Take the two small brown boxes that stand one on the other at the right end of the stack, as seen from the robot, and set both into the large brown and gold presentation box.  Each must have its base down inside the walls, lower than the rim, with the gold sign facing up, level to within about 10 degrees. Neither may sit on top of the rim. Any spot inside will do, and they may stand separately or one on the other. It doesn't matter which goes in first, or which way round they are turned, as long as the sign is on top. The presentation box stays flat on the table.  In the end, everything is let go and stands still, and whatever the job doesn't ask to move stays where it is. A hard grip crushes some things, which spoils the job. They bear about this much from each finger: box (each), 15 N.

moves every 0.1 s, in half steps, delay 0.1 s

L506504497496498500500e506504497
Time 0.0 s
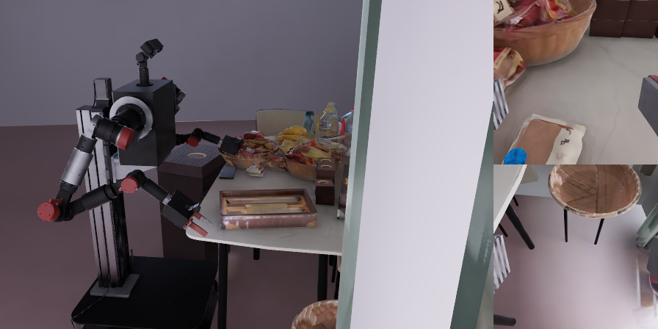C520 R466690599578562492492497400071e342672596 L507686798594533491491498400070e368678811

L521518490486496503500e521512486
L542534478475492507500e545524471
L565544463461486510500e568532459
L583550447451484511500e589534449
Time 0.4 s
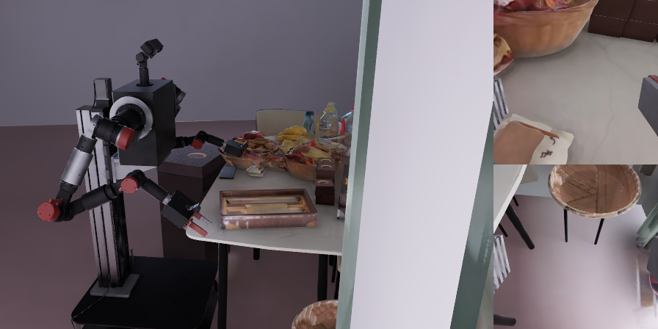C520 R466690599578562492492497400071e342672596 L514692795593536491497484401070e376681807

L598546432445484514500e605528441
L612538412437484516500e622522434
L618524394433484517500e632508431
L618508378432486519500e634494428
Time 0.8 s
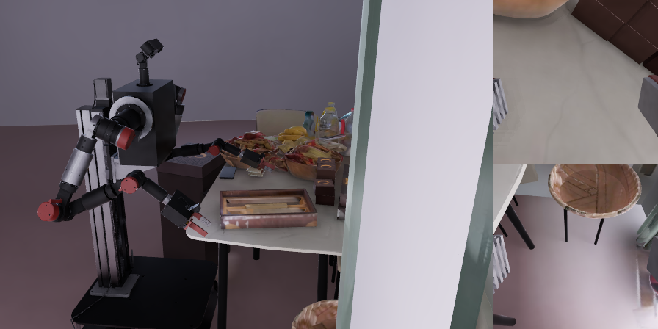C520 R466690599578562492492497400071e342672596 L535702779590542485513444419070e399686795

L613488366434488521500e632480429
L597478362440492522500e620468434
L587458361446494519500e610458439
L570452372454496519500e593454446
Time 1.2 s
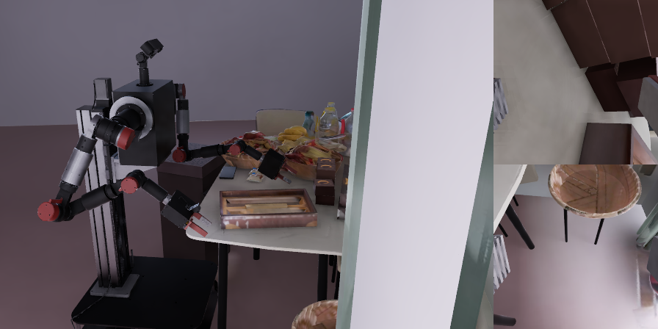C520 R466690599578562492492497400071e342672596 L558701751584546472531416455070e425682781

L550452393463500516500e572456457
L532460418473500511500e551466469
L517474450485500508500e528478481
L506488479e511490491
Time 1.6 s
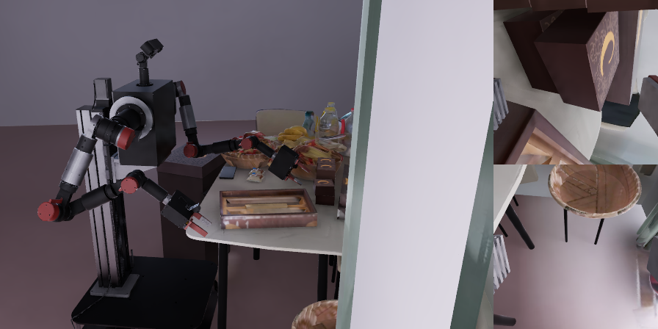C520 R466690599578562492492497400071e342672596 L567693731579547461542412478070e439674773

L501496494
hold
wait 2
L500502498500500496500
L504506498
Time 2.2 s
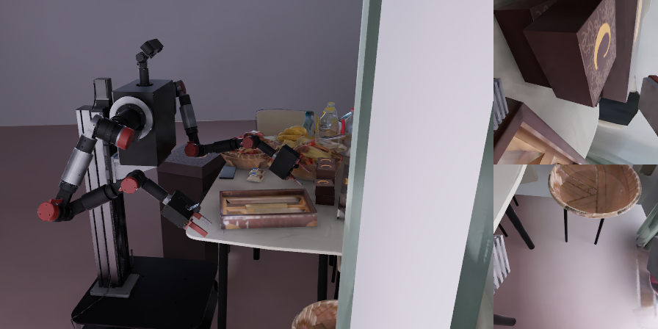C520 R466690599578562492492497400071e342672596 L568692730579547460542412479070e440673772

L504508500498500496500
L504506498497500494500
L504508500
L504510500498500496500
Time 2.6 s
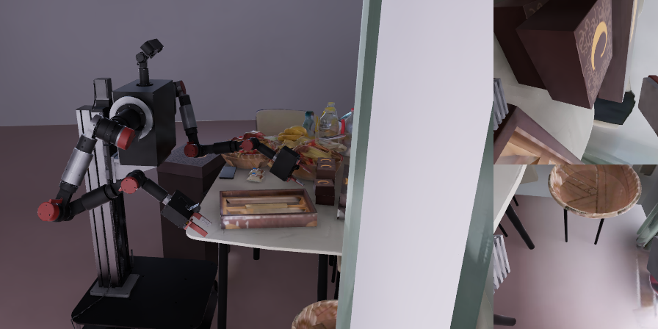C520 R466690599578562492492497400071e342672596 L569694729580544460539410481070e440674773

L506508497497500494500
L506506497497500494500
L504508500
L504508500498500496500
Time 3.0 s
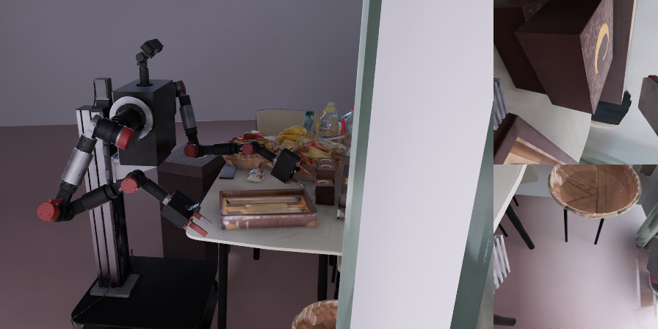C520 R466690599578562492492497400071e342672596 L570695729582540459536408483070e439675774

L504506498497500494500
L504508498497500494500
L504508500
L504508500500500496500
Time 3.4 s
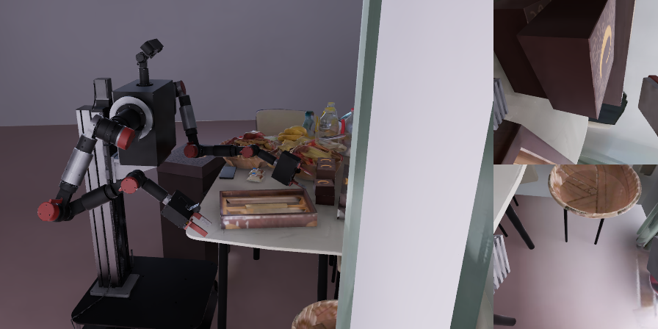C520 R466690599578562492492497400071e342672596 L571697729583537458533407484070e439675775

L506508497497500494500
L504508498497500494500
L504508500499500494500
L504508500498500496500
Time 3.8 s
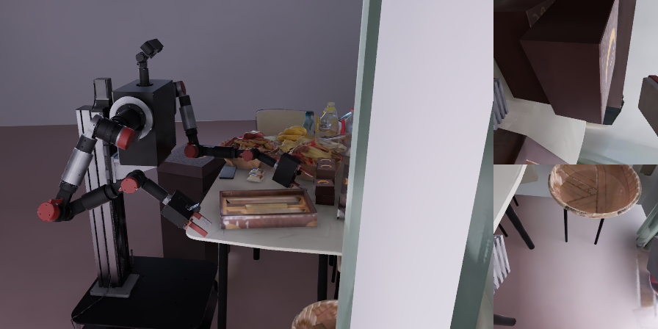C520 R466690599578562492492497400071e342672596 L572698728585533458529406486070e439675776

L504508500498500496500
L506506497497502494500
L504508498
L504506500500500496500
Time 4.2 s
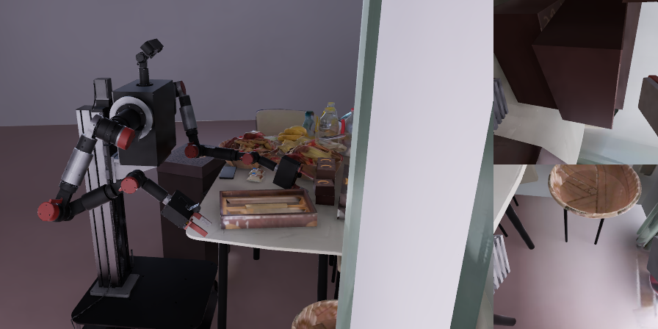C520 R466690599578562492492497400071e342672596 L573701729585530457527405487070e440676777

L506502497
L508502495
L509500493
L510500495
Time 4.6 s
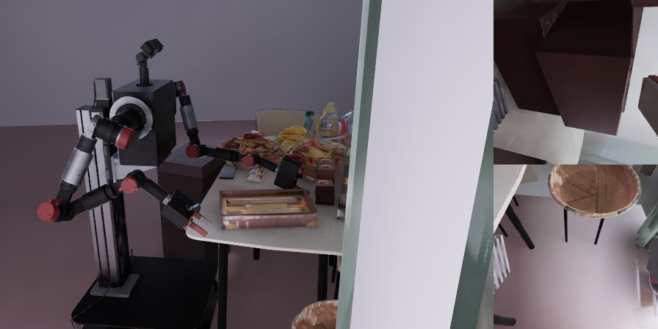C520 R466690599578562492492497400071e342672596 L575702728586529457526404487070e441675778

L508498495
L508498495
L507498493
L508498495
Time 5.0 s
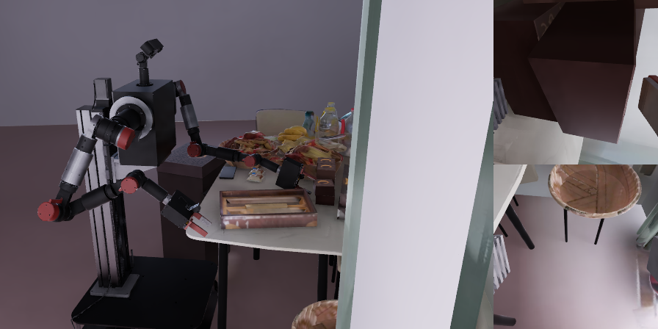C520 R466690599578562492492497400071e342672596 L576702728586529457526404487070e443674777

L508500495
L508500495
L508500495
L508500495
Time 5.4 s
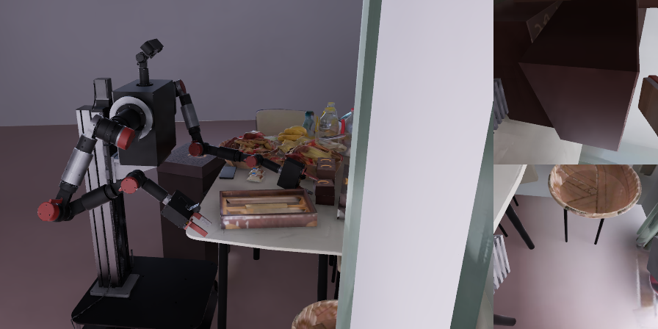C520 R466690599578562492492497400071e342672596 L578702727586529457526404487070e445673776

L507500493
L509498493
L508498495
L504498498
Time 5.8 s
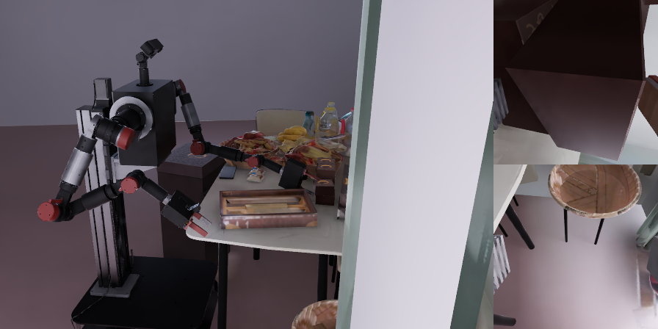C520 R466690599578562492492497400071e342672596 L580702726586529457526404487070e447671776

hold
hold
hold
L500496498500500500495
L500494500500500500495
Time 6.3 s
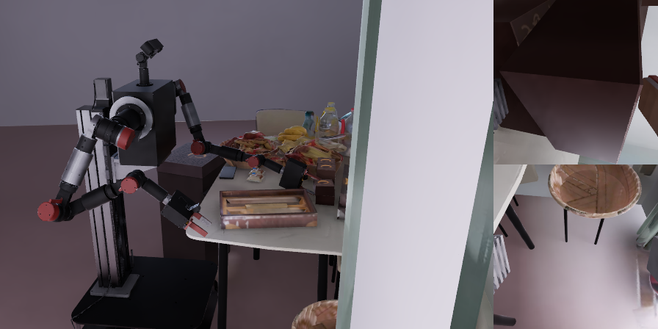C520 R466690599578562492492497400071e342672596 L580702726586528457526404487069e447671776

L500496500500500500494
L500500500500500500494
L500502498500500500494
L500500498500500500494
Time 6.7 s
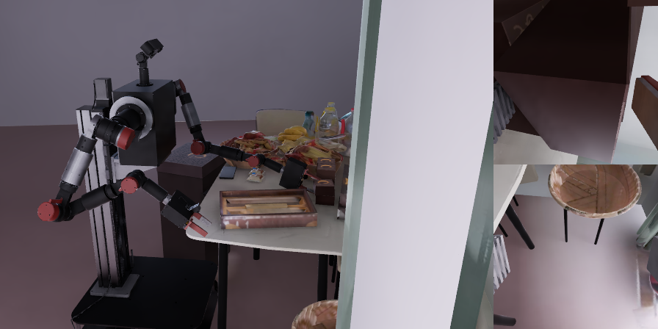C520 R466690599578562492492497400071e342672596 L580701726586528457526404488062e447671775

L500500500500500500494
L500500500500500500494
L500500500500500500494
L500500500500500500494
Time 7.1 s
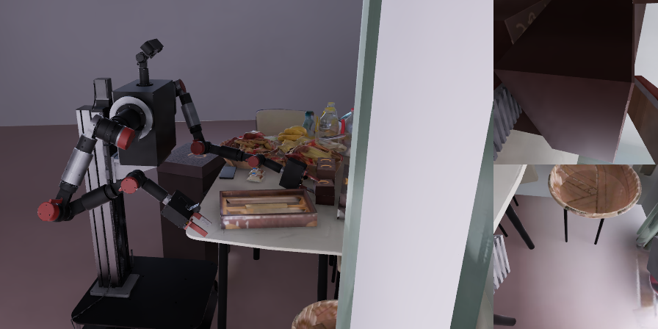C520 R466690599578562492492497400071e342672596 L580702726586529457526404488055e447671775

L500500500500500500494
L500500500500500500495
L500500500500500500495
L500490500500500500506
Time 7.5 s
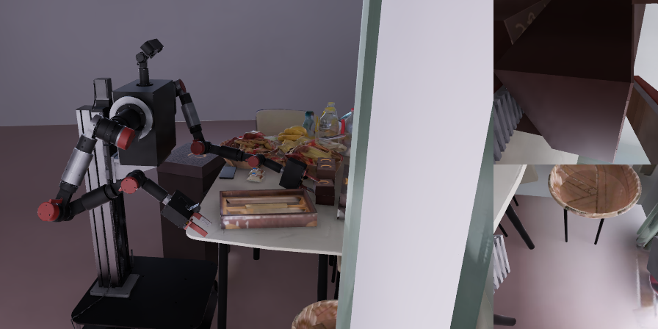C520 R466690599578562492492497400071e342672596 L580701726586528457526404488053e447671775

L500482500
L500490500
hold
hold
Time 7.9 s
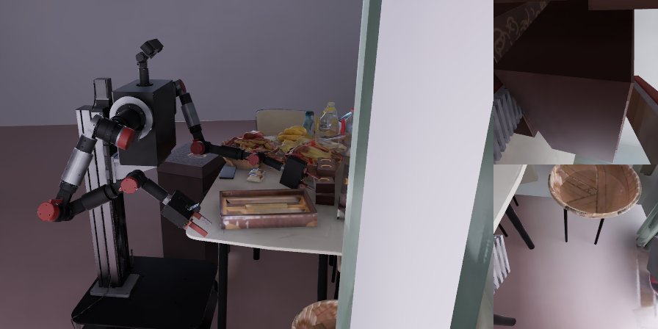C520 R466690599578562492492497400071e342672596 L581699726586528457525404488053e447671775

hold
L500494498
L500486500
L500490500
hold
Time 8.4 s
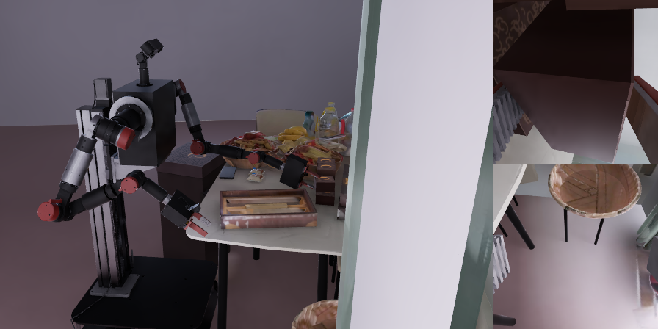C520 R466690599578562492492497400071e342672596 L581697726586528457525404487053e447671775

hold
hold
L500496500
L500494500
L500496500
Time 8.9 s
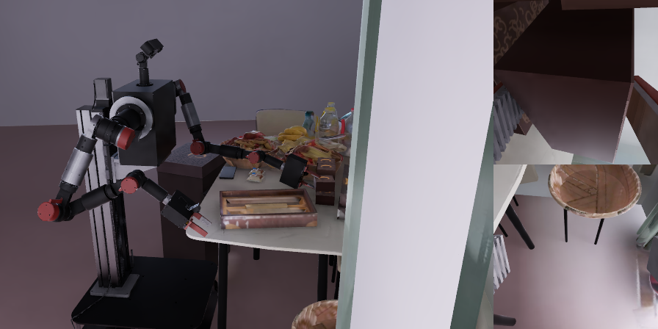C520 R466690599578562492492497400071e342672596 L581697726586528457525404487053e447671775

hold
hold
hold
hold
L500498500
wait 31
L500480500
L500460500
L481442510
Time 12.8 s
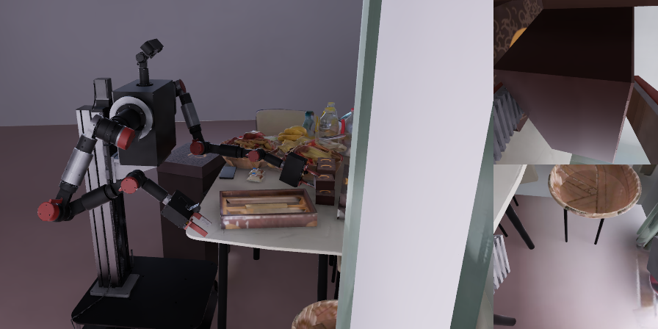C520 R466690599578562492492497400071e342672596 L580694726586529457526404487053e446671774

L460434520
L473460513
L492494503
hold
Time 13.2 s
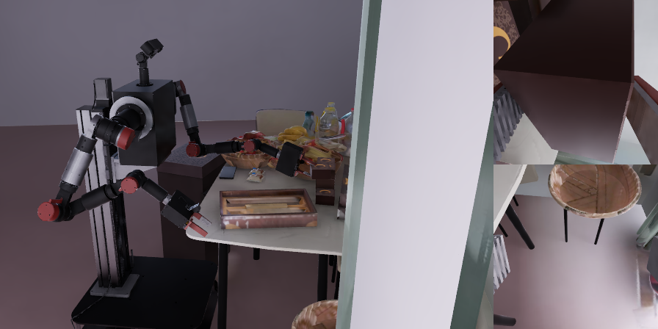C520 R466690599578562492492497400071e342672596 L576683728586528457525404487053e442673774

hold
hold
L497500494e500500502
L492496479499504506500e506498503
L484492457497508512500e515494505
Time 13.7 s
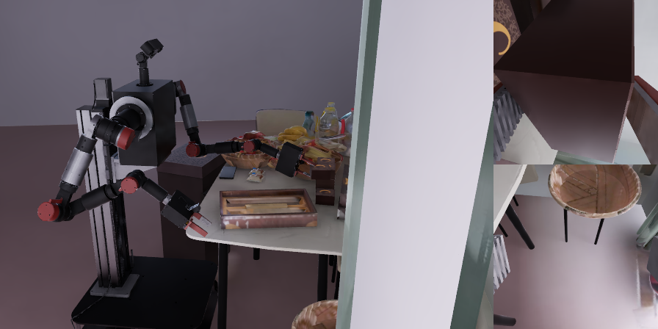C520 R466690599578562492492497400071e342672596 L575683726585529456526404488053e442673774

L476494444496510519500e521492508
L467492435498510522500e527488509
L457494436501508526500e531486511
L450498441505504528500e533484511
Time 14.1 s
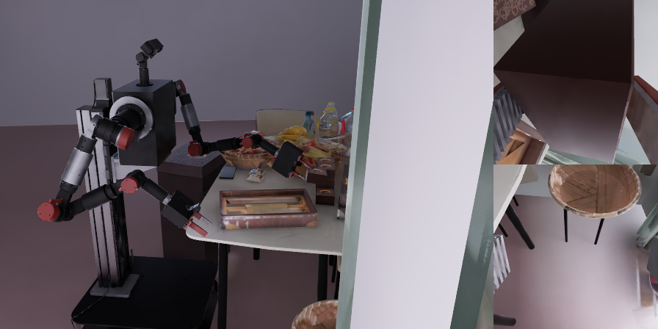C520 R466690599578562492492497400071e342672596 L568682714577540450540409488053e447671776

L445504453507500529500e533482513
L443508470511496527500e533480511
L444510483515492525500e533480511
L445510497514488523500e531480511
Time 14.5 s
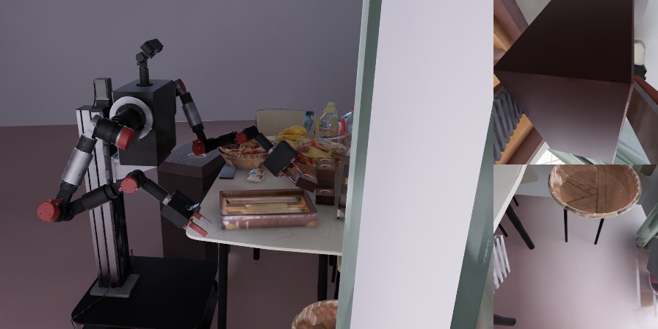C520 R466690599578562492492497400071e342672596 L556684705566559454559421484053e454668778

L453510511514484519500e527480509
L461510516513482513500e523482508
L468506519513484509500e519484506
L478504518511488505500e515488505
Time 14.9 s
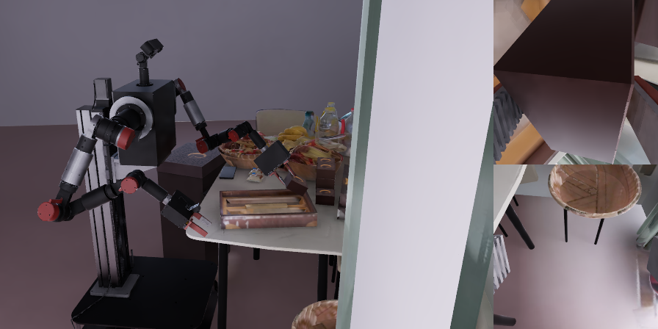C520 R466690599578562492492497400071e342672596 L546686707563571468571431485053e459664780

L489500513506494501500e508492503
L496500504e502498502
hold
hold
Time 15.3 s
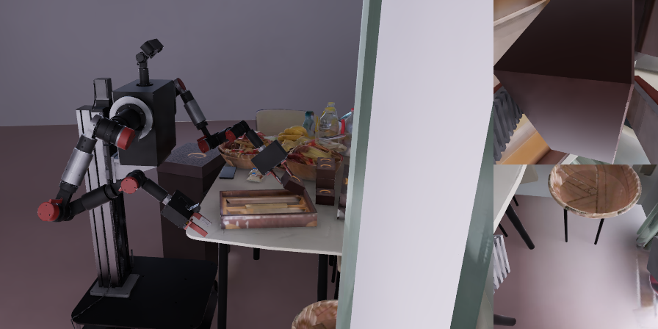C520 R466690599578562492492497400071e342672596 L544686709563573474572433486053e461663781

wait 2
L502504500
L504508500
L504508502
L502508502
L502508500
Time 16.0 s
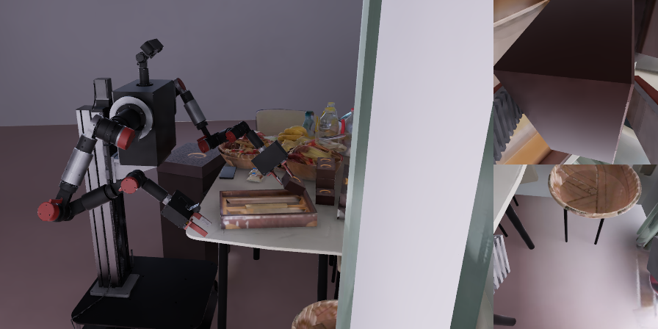C520 R466690599578562492492497400071e342672596 L545687709563573474572432486053e461663781

L504508500
L502508502
L500508500
L500510500
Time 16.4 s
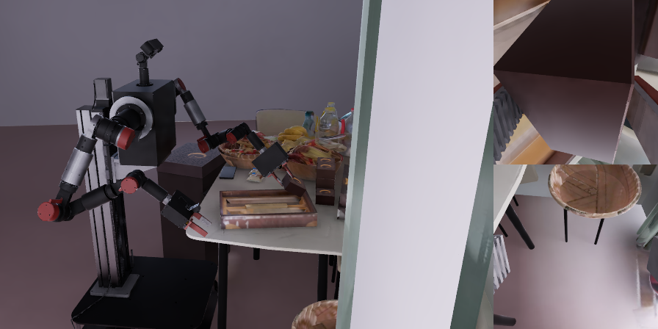C520 R466690599578562492492497400071e342672596 L545689709563573474572432485053e460663781

L500510500
L500510500
L500510500
L500510500
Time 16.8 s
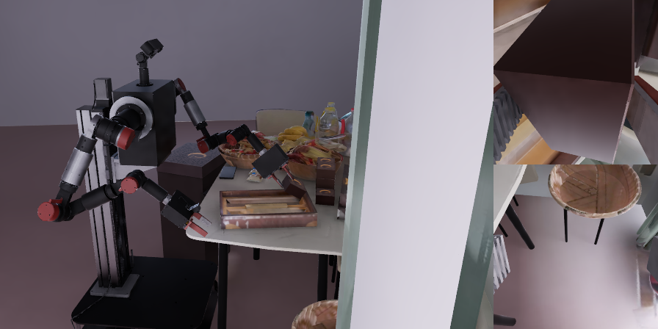C520 R466690599578562492492497400071e342672596 L545691709563573474572432486053e460664782

L500510500
L500510500e491506493
L500508500e491506493
L500510500
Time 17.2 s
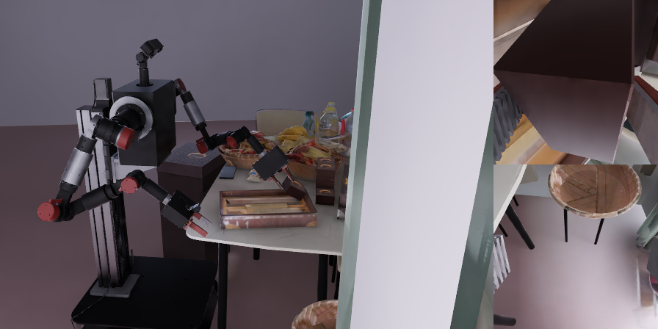C520 R466690599578562492492497400071e342672596 L545693710563573474572432486053e459665782

L500510500
L500506500
L500506500
L500508500
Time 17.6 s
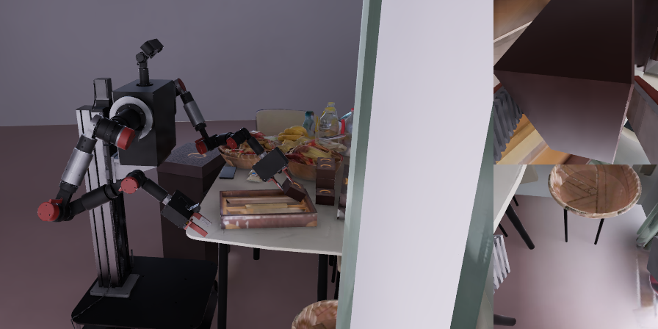C520 R466690599578562492492497400071e342672596 L545695710563573474572432486053e458665782

L500510500
L500510500
L500510500
L500510500
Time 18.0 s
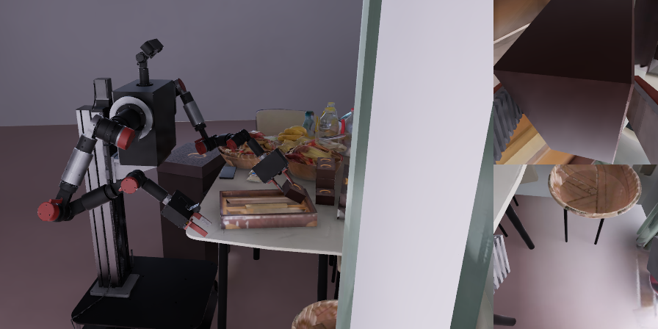C520 R466690599578562492492497400071e342672596 L545697709563573474572432486053e457666782

L500510500
L500508500
L498510500
L500510500
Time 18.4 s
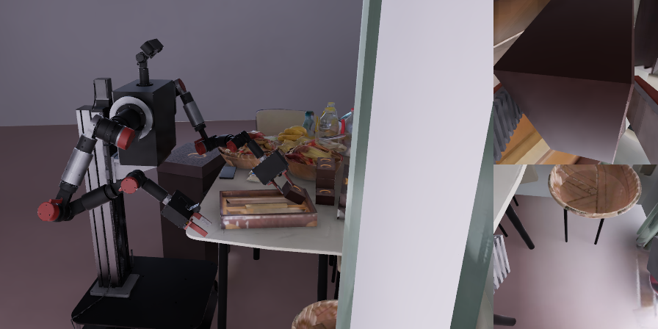C520 R466690599578562492492497400071e342672596 L545698709563573474572432486053e457666782

L500510500
L500510500
L500506500
L500506500
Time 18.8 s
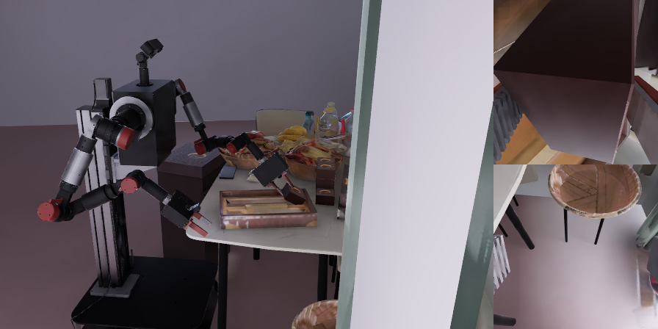C520 R466690599578562492492497400071e342672596 L545700709563573474572432486053e456667782

L500508500
L500508500
L500508498
L500510500
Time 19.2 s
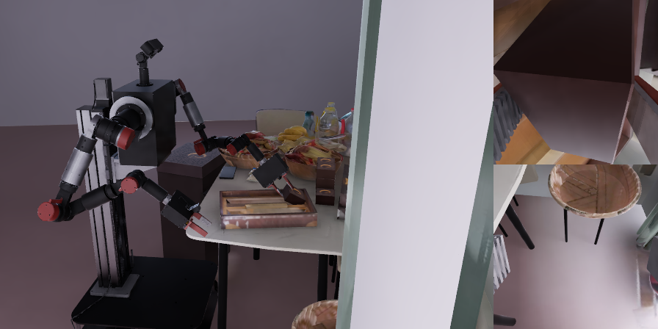C520 R466690599578562492492497400071e342672596 L545702709563573474572432486053e456667782

L500508500
L500506500
L500508500
L500508500
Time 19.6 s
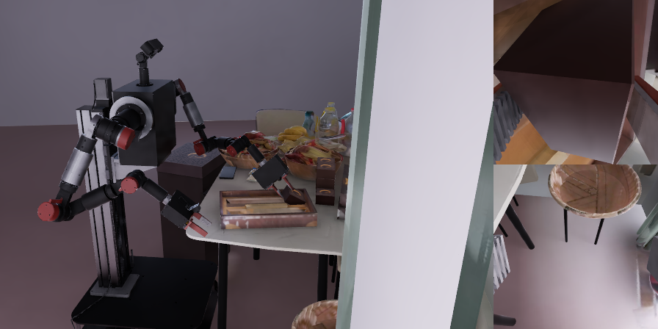C520 R466690599578562492492497400071e342672596 L546703709563573474572432486053e456668782

L500500500
L500500500
hold
hold
L500502500500500500518
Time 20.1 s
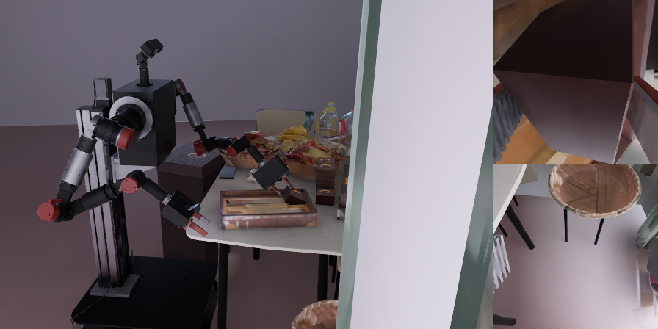C520 R466690599578562492492497400071e342672596 L546703709564572473572432486053e455668782

L502502500500500500518
L504502498500500500510
L504502498
L492498503
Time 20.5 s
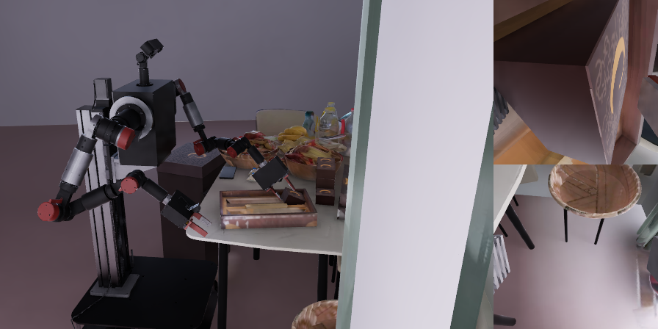C520 R466690599578562492492497400071e342672596 L546705709563573474572432486070e455668783

L481494508
L477494510
L475496513
L477474510
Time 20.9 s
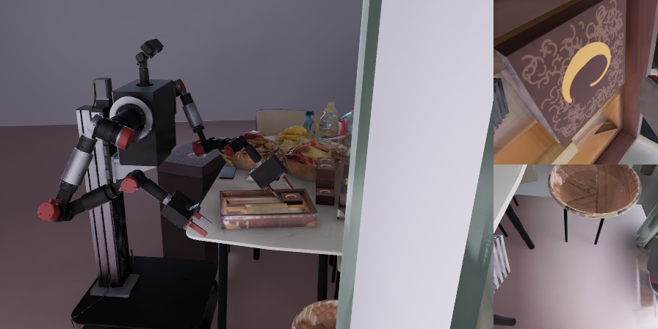C520 R466690599578562492492497400071e342672596 L542703711563573474572432486070e454669784

L479452508
L488420505e508488483
L498396502e523474472
L502432496
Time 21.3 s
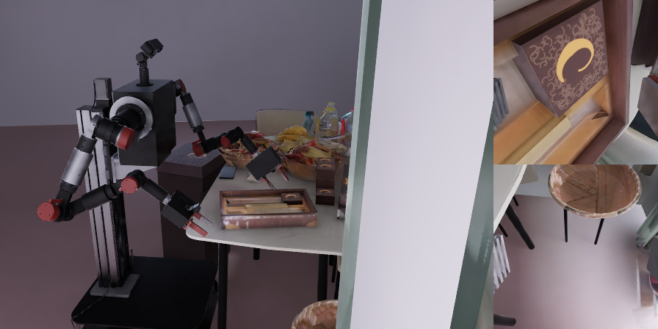C520 R466690599578562492492497400071e342672596 L538692713563573475573433485070e454669784

L502482498
hold
hold
hold
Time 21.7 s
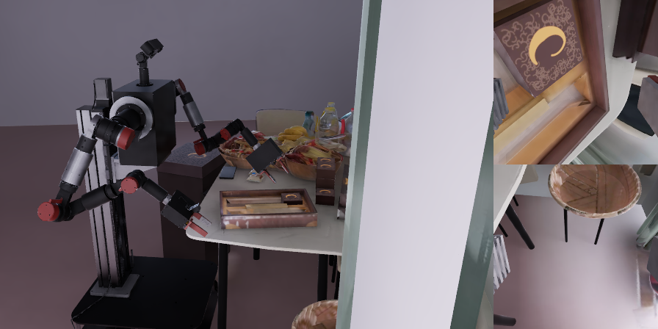C520 R466690599578562492492497400071e342672596 L538685712563573474572432486070e456667781

hold
Le500500500
L502500500502502500500e500500500
L504502502504506500500e500500500
L506502501506510497500e500500502
L506502503508512497500e500500502
L508504503510514497500e500500502
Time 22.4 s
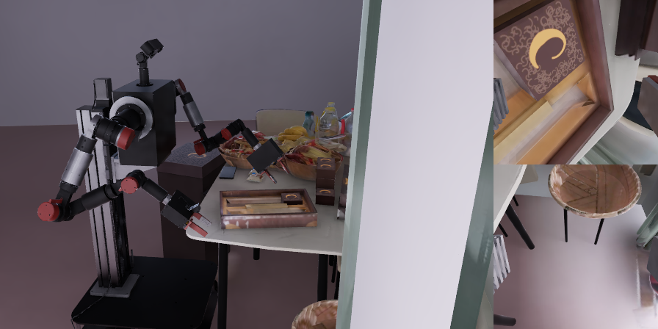C520 R466690599578562492492497400071e342672596 L539686712563573473570432480070e456667781

L511506505512516495500e500500502
L511506505512518495500e498502502
L513506507512520495500e500500502
L515506507514522495500e500500502
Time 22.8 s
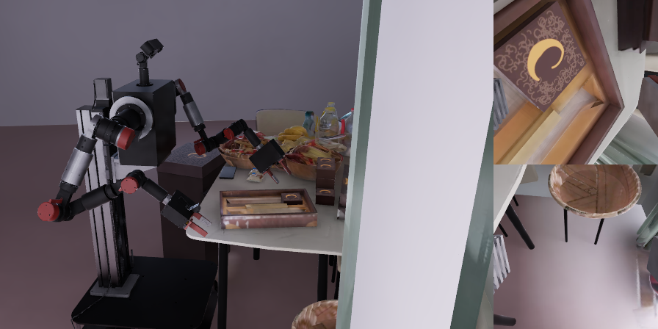C520 R466690599578562492492497400071e342672596 L541687713562573471564432465070e456667782

L515508509516524494500e502498502
L515506507515524492500e500500502
L517506508515526490500e500500502
L517508510517528490500e500500502
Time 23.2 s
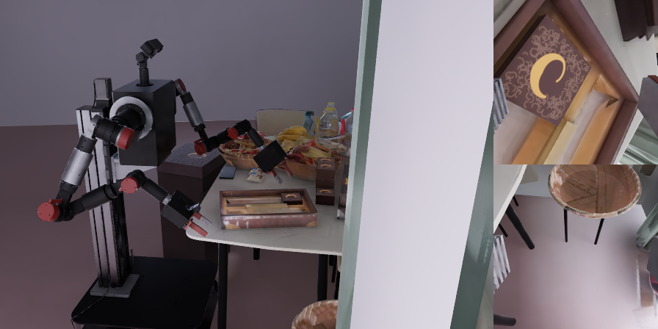C520 R466690599578562492492497400071e342672596 L544688715560574468552434446070e456667782

L517508510517528490500e500500502
L519506510517528490500e500500502
L519506510517528488500e500500502
L519504510517530486500e500500504
